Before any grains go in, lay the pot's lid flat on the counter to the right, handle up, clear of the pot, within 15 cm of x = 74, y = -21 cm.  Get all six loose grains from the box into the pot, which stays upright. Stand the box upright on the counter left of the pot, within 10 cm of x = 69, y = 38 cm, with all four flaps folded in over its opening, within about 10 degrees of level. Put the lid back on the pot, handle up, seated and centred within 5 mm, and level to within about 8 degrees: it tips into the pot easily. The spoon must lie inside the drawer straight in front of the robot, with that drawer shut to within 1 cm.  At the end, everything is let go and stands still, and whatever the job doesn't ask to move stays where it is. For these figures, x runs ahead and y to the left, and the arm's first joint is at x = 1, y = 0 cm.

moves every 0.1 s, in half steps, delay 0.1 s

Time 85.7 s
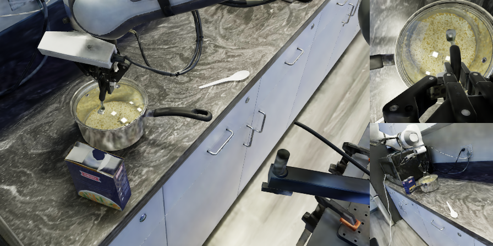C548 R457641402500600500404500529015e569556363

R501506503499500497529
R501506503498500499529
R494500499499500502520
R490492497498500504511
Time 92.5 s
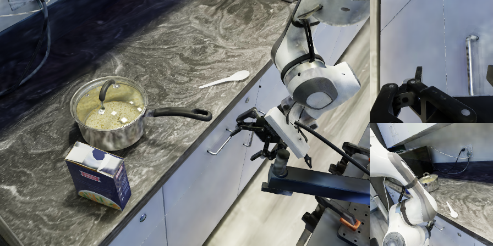C548 R537706410433574496435443549085e585546382

R502522505
R504518505
R504514505
R504510505
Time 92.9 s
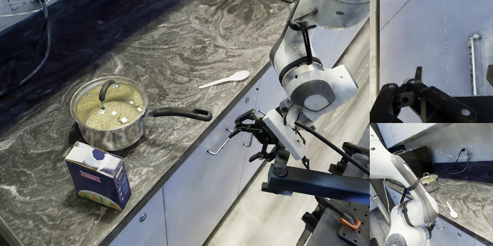C548 R536707411433574497435443550085e584547383

R505510503
R505508503
R505508503
R504504505
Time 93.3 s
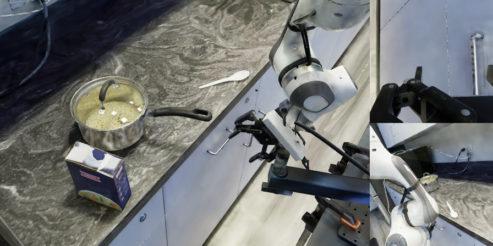C548 R537708411433574497434443549085e583548383

R503502504
hold
hold
hold
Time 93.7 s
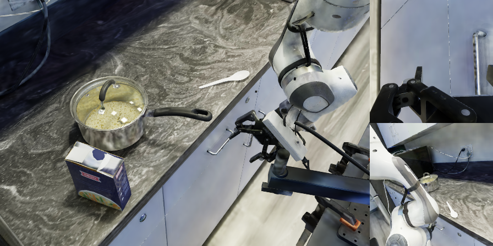C548 R537709411433575497434443549085e582549383

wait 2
R488510498
R478520495
R469530495
R466538491
R466540491
R470540493
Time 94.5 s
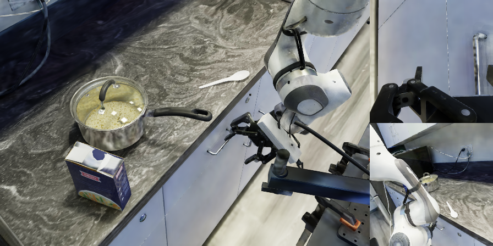C548 R533712411433574497434442548085e580552382

R478530495
R488520498
R506512489
R520506479
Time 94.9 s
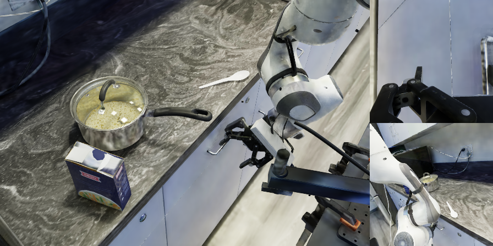C548 R531716411433575497434443548085e577555383

R543500462492500494500
R567496443485500485500
R567496443486500484500
R588494429481500476500
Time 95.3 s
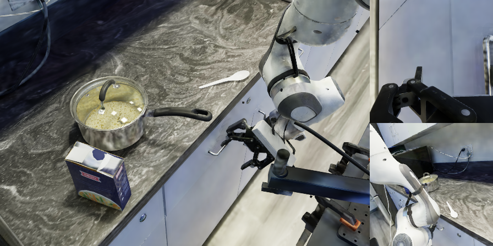C548 R533716409434575497434444550085e578554382

R600494419476498469500
R591494426477498472500
R588496429480498474500
R583496433484498478500
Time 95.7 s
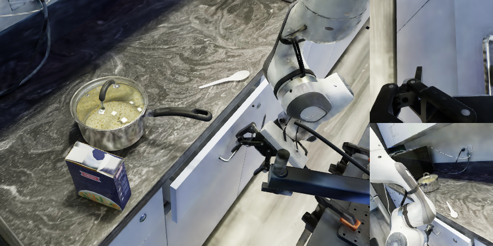C548 R541715403441580491429454553085e580551381

R577498437487498482500
R575498440488498484500
R561498449490498485500
R550498457490498488500
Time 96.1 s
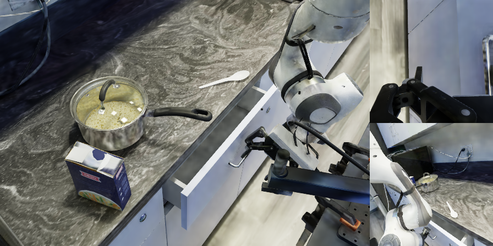C548 R547715398444582489428458555085e581549380

R548474474492498489500
R548448487494498490500
R545402488493498487500
R540360489496502486500
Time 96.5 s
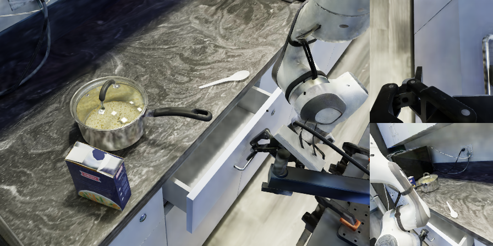C548 R551713397447584487425461554085e585545379

R530328486496504486492
R519354485499504493492
R513348480499504493494
R502366488499502493500
